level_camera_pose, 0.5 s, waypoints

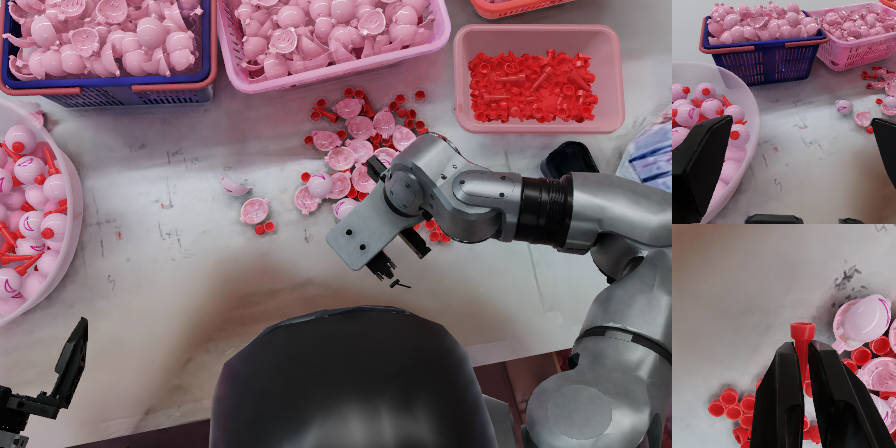R 54 683 110, -17 97 -15, -65 0 76, 6. L -273 536 0, 22 28 94, 98 -2 -22, 82. Camera 725, 0 99 16, 100 0 0
R513671277483597485435500576006 L432634250522528594598498478082

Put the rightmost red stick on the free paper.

R496670260484597483428500570001
